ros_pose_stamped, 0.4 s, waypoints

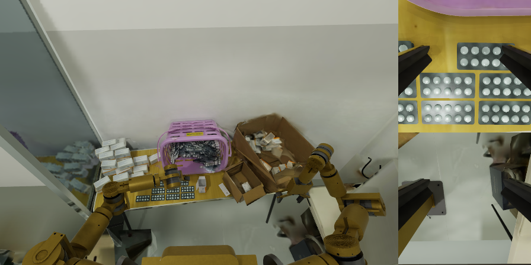R 358 -466 134, -2 0 -100, -1 -100 0, 91. L 550 137 13, 31 2 -95, 5 -100 0, 89. Camera -84 -6 1234, 65 0 -76, -1 -100 -1
right_pose: {position: {x: 0.3583, y: -0.4657, z: 0.1337}, orientation: {x: -1.000, y: 0.006, z: 0.009, w: 0.001}}
right_gripper: {position: 0.0910}
left_pose: {position: {x: 0.5496, y: 0.1375, z: 0.0127}, orientation: {x: -0.988, y: -0.025, z: -0.155, w: 0.005}}
left_gripper: {position: 0.0890}

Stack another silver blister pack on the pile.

left_pose: {position: {x: 0.5499, y: 0.1115, z: 0.0144}, orientation: {x: -0.987, y: -0.023, z: -0.158, w: 0.000}}
left_gripper: {position: 0.0910}
